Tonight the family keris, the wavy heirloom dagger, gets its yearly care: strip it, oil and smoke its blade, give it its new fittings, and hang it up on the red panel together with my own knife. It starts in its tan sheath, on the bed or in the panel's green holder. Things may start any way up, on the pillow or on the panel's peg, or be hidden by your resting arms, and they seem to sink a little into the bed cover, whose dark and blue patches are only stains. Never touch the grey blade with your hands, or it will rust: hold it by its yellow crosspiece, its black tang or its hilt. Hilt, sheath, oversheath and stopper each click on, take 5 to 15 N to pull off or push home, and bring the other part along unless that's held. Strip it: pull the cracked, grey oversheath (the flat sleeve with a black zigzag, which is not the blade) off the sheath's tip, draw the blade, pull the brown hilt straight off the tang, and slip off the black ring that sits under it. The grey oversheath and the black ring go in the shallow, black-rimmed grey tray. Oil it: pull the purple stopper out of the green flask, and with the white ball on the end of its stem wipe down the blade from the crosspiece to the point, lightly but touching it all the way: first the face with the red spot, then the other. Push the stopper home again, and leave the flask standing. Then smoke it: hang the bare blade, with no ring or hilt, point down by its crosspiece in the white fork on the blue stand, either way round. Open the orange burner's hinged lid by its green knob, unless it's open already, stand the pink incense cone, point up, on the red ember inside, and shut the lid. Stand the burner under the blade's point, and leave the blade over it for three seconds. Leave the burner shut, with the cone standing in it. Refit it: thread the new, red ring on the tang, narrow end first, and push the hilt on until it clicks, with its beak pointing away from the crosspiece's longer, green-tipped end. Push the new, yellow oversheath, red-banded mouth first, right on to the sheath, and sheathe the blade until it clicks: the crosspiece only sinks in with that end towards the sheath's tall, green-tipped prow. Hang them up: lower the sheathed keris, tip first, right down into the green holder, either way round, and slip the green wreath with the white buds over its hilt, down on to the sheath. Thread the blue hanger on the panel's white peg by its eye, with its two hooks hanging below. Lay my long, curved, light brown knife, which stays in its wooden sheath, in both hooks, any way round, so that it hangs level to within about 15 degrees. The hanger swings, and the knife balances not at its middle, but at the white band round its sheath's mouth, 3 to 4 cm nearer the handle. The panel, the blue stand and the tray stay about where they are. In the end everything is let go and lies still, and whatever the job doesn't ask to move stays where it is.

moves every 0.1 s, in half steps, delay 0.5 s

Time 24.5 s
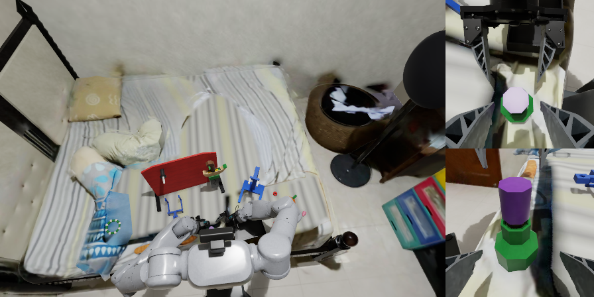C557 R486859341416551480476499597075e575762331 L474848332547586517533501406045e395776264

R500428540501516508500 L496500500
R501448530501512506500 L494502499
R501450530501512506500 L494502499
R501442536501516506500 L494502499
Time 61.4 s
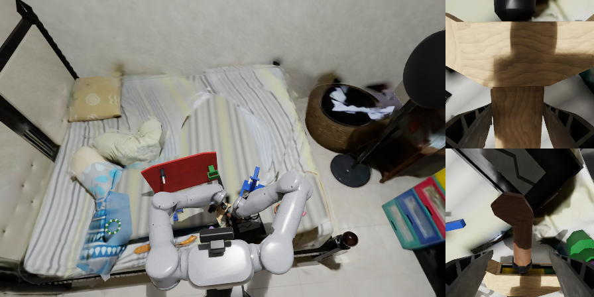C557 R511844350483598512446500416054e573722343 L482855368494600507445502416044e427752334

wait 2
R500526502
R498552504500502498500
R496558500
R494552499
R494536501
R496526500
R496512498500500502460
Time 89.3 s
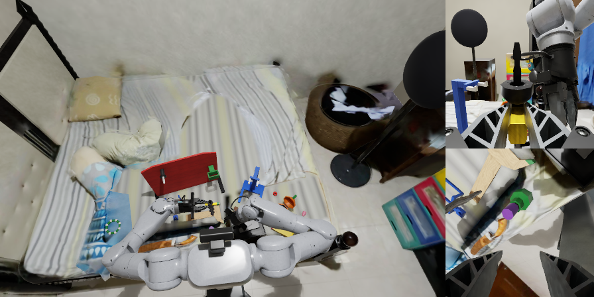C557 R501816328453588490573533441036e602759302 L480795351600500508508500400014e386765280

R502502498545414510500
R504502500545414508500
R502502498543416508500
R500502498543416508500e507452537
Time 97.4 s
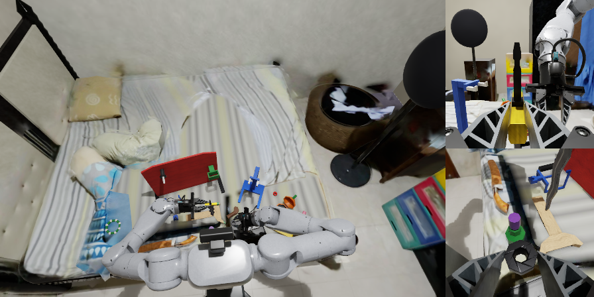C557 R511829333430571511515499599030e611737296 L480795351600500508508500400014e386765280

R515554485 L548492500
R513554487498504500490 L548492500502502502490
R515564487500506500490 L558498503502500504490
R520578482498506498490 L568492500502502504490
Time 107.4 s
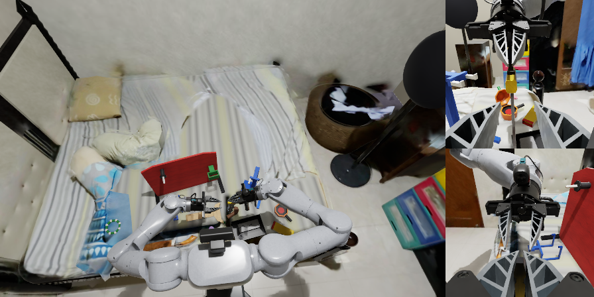C557 R502788353407536492491500600003e609736304 L493798350598521502501503400032e389767285

L481550486507516531500
L482552480507516533500
L482552482507516533500
L482554480507516533500
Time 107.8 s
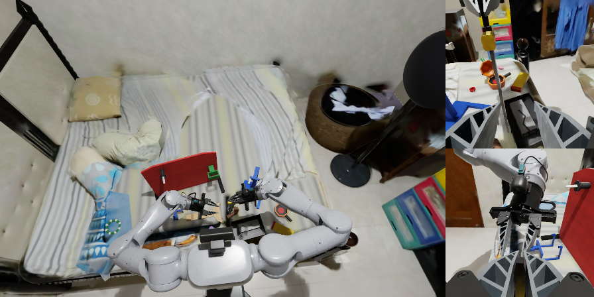C557 R502788353407536492491500600003e609736304 L488811346588547489485507401032e389766290

L482554480509514535500
L484554478509512535500
L484554478507512533500
L484552480507510531509
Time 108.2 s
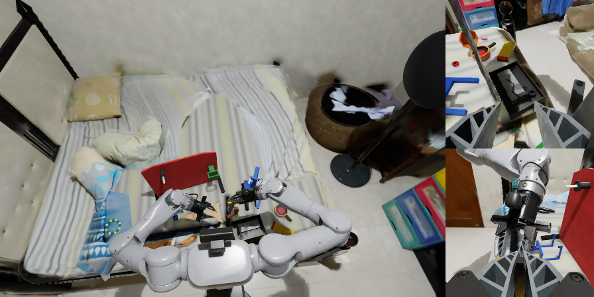C557 R502788353407536492491500600003e609736304 L484822343574565484474507404032e390765293

L486544483508508527509
L489534485506508521506
L495518489503504510500
L497514494501502508508
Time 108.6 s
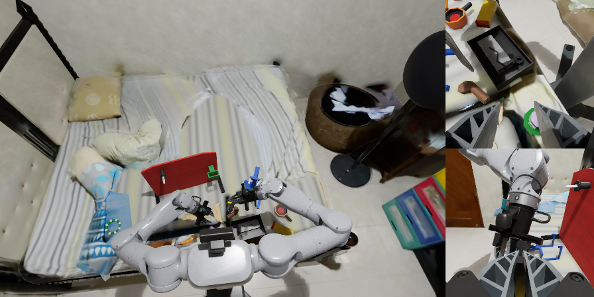C557 R502788353407536492491500600003e609736304 L479834339554582483464504407032e392765296

L492518495503502510508
L495518491503504512505
L497514494503502510500
L498510496501502506500
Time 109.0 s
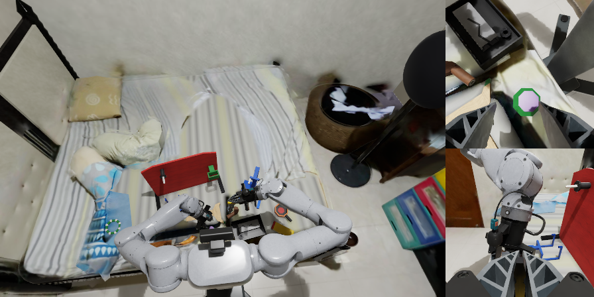C557 R502788353407536492491500600003e609736304 L477841337541590485460503409041e393766298

L496510496502502504500
L496510498501502506500
L496510498501500506500
L498508498501502506500
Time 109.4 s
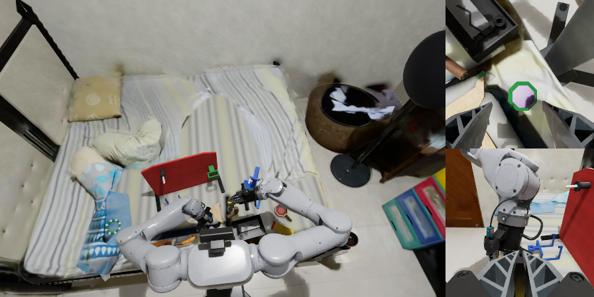C557 R502788353407536492491500600003e609736304 L475845335533593486458501409049e394767299

L498506498
hold
hold
hold
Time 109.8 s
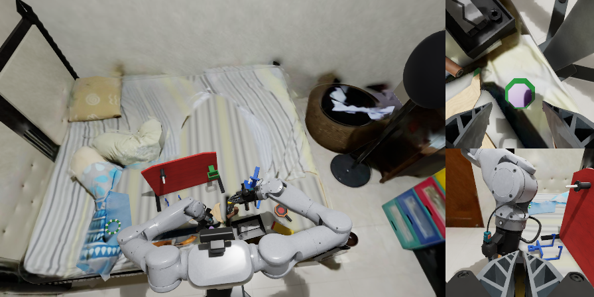C557 R502788353407536492491500600003e609736304 L475846335530595487457501410049e395767300

hold
L506524497500498500500
L513548493
L515554485
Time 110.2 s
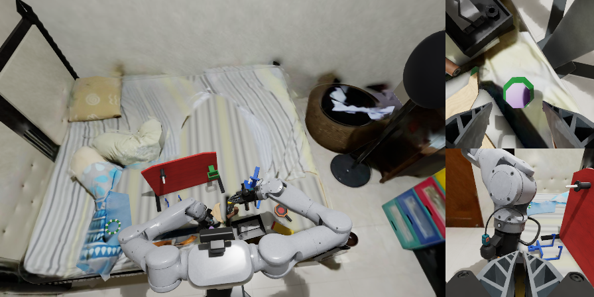C557 R502788353407536492491500600003e609736304 L475848335528595487457501410049e396768300

L515546487
L511534491
L509524491
L505512494500498500460
L502504496500498500460
L500502496500500500464
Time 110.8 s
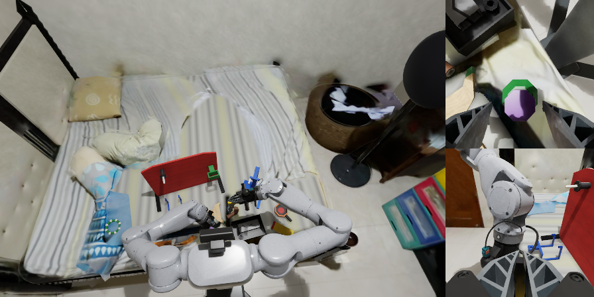C557 R502788353407536492491500600003e609736304 L477856334528595488457501410049e398771300

L500500498500500498473
L500500498500500498473
L498500498498500500473
L498478498
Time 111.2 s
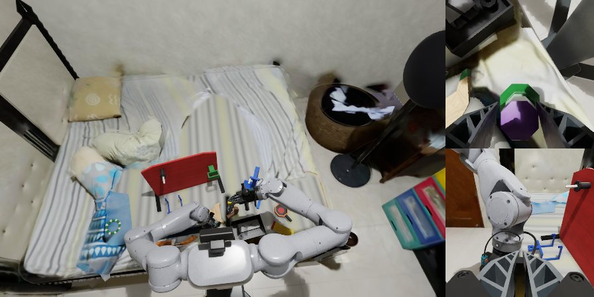C557 R502788353407536492491500600003e609736304 L478859333528595488458501409028e400772300

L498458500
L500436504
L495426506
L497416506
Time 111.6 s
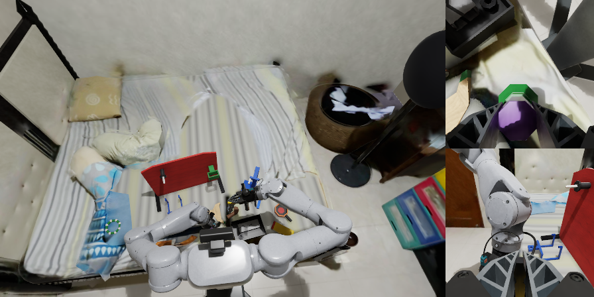C557 R502788353407536492491500600003e609736304 L478859333528595488458501409028e399772300

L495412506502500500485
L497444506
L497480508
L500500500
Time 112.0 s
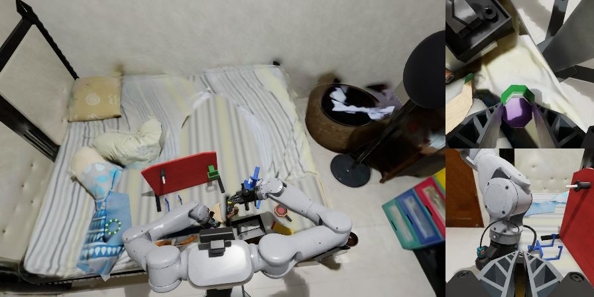C557 R502788353407536492491500600003e609736304 L478848332528595486458499409015e398769301

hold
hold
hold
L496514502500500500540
